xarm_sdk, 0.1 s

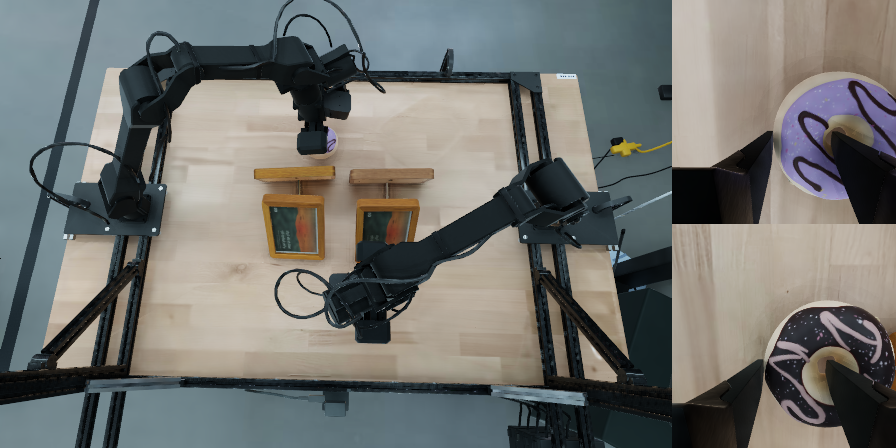R -191 -57 56, -1 14 -99, 100 0 -1, 38. L 188 50 53, 0 -15 -99, -100 0 0, 36. Camera -299 -6 884, 30 1 -95, 2 -100 -1
right.set_servo_cartesian([-191.2, -56.9, 55.6, -179.6, -8.1, 89.7])
right.set_gripper_position(410)
left.set_servo_cartesian([188.2, 49.7, 53.2, 179.9, -8.4, -90.0])
left.set_gripper_position(385)

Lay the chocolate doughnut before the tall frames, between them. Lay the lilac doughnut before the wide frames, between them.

right.set_servo_cartesian([-190.0, -44.1, 55.8, -179.8, -8.3, 89.7])
right.set_gripper_position(0)
left.set_servo_cartesian([187.9, 38.0, 54.6, 180.2, -8.9, -89.8])
left.set_gripper_position(0)
